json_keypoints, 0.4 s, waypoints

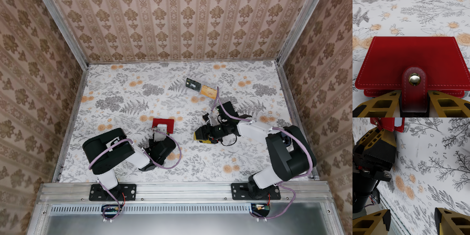R 216 -76 70, -6 78 -62, 10 -62 -78, 45. L 269 100 15, 88 -4 -47, -5 -100 -2, 21. Camera -166 -1 954, 49 3 -87, 0 -100 -3
{"right": {"points": [223.6, -169.7, 144.9, 213.2, -56.0, 95.7, 219.7, -96.0, 44.9]}, "left": {"points": [163.2, 104.1, 71.8, 267.9, 79.1, 14.9, 270.1, 120.2, 15.8]}}

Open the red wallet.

{"right": {"points": [223.7, -169.7, 145.3, 213.3, -56.3, 95.7, 219.7, -95.7, 45.6]}, "left": {"points": [136.3, 83.1, 74.8, 240.6, 58.2, 20.1, 243.6, 78.0, 20.4]}}
